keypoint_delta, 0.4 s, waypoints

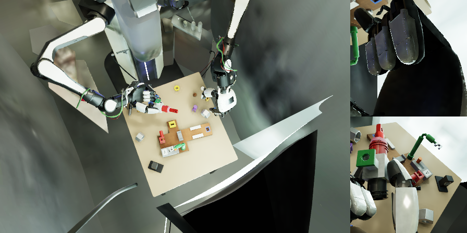R -74 1331 433, 65 51 -56, -35 -46 -82, 30, tips 43 101 66, 46 45 72, 22 75 5, 35 74 -9, 46 75 -28. L 154 1347 456, -79 56 -23, 52 43 -74, 51, tips 37 -112 75, 39 -36 77, 22 -73 14, 36 -74 -2, 51 -73 -16. Camera 1452, 0 96 28, 100 0 0

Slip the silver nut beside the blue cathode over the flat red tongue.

R500500500495492487506506512t500500500i500500500 L511534506537533507509518485t500500500i500500500
